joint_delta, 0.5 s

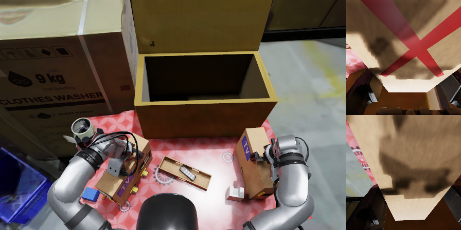R joints -121 -77 127 32 -84 -63 -33, 302 -325 163, 24 4 -97, -9 100 2, 79. L joints -135 65 -129 4 56 -53 1, 326 154 158, 33 -17 -93, 46 89 0, 72. Camera 3 0 899, 55 1 -83, 0 -100 0

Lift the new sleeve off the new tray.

R393487536495414427421501 L500500500500500500500459
